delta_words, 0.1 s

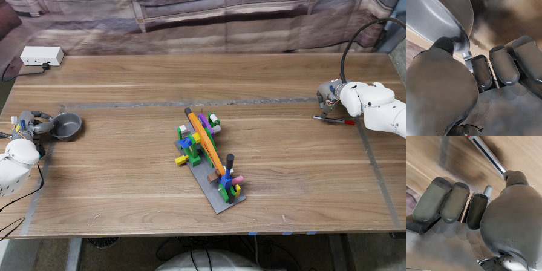R 403 837 679, 17 98 -2, -21 1 -98, 28, tips -42 -143 236, -41 -183 236, -14 -141 137, 7 -140 130, 21 -146 122. L -490 845 646, 43 75 50, -87 21 45, 0, tips -51 164 213, -53 172 213, -25 149 131, -6 151 126, 10 156 118. Camera 877, 0 82 57, 100 0 0

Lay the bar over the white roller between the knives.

R down 9 tipaway 0 close 1t500500500i500500500m500500500r500500500l500500500 L right 0 tipaway 0 close 1t500499500i500501500
